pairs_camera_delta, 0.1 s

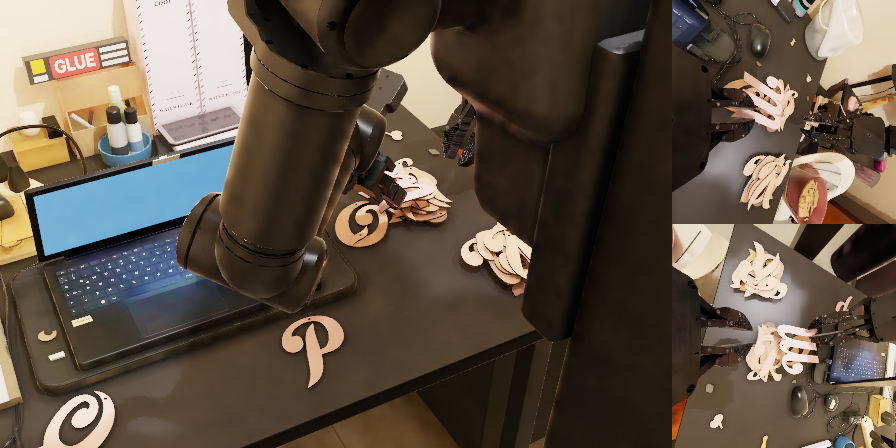R 202 -112 1377, -37 87 32, -63 -49 61, 23. L 79 -43 1286, 35 28 90, 81 39 -44, 17. Camera 838, 0 -79 -61

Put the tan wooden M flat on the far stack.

R: position x=+0 y=+0 z=+0 rotation rx=+0.1 ry=+0.0 rz=-0.1 grip=+1 | L: position x=+16 y=-11 z=+19 rotation rx=-0.1 ry=+0.6 rz=+0.8 grip=-17
